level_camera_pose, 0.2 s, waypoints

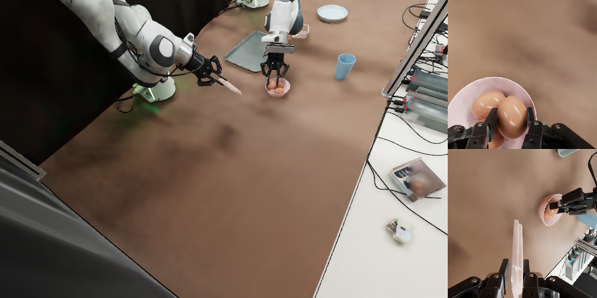R -59 658 798, 70 71 4, 61 -63 48, 20. L 176 801 931, -12 82 -56, -99 -12 4, 40. Camera 863, -6 82 57, 100 8 0
R485664449570571504561437548020 L544700483488582444401488504040

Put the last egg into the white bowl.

R485664449570571504561437548000 L544700483489582443401489503053
